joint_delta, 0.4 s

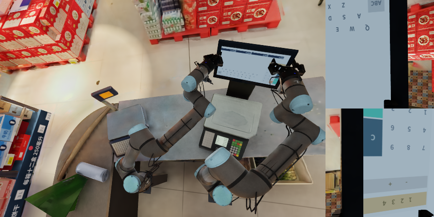R joints 45 -76 82 -164 -47 -10, 720 -595 560, 96 -1 -28, 4 99 10, 88. L joints 43 -45 36 -155 -78 -11, 789 -284 559, 79 -56 -27, 54 83 -12, 0. Camera 144 -199 1398, 33 25 -91, 9 -97 -24

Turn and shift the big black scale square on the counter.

R495542446537557465499 L488484534485545476500
